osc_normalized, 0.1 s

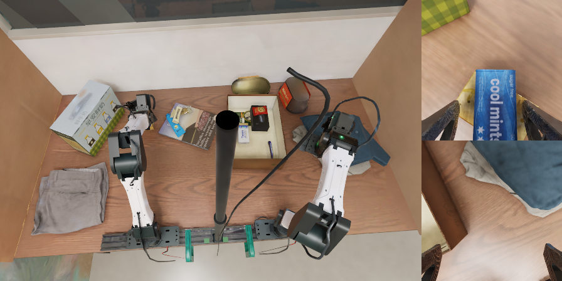R 249 -391 217, 35 -20 -91, -50 -87 0, 92. L 532 327 55, 48 34 -81, 57 -82 -1, 60. Camera -104 18 1007, 47 -2 -88, -6 -100 -2

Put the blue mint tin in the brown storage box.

[0.000, 0.000, 0.000, 0.000, 0.000, 0.000, -0.98, -0.001, 0.000, -0.003, 0.001, 0.004, -0.003, -0.13]
